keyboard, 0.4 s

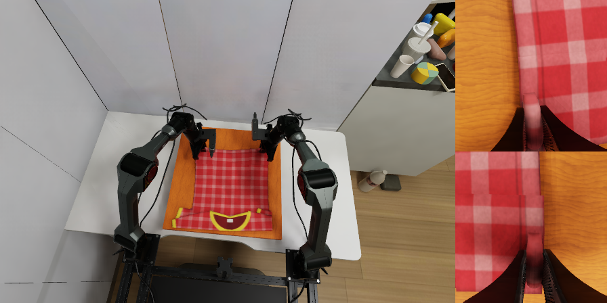R 169 958 518, -26 96 6, 5 -5 100, 11. L -86 967 525, 26 96 2, -5 4 -100, 12. Camera 1090, 2 88 47, 100 -2 0

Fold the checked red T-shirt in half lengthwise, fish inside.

R> a1 r113 w27 i18 e1 l1 x11 L> a9 r114 w39 i18 e2 l2 x12
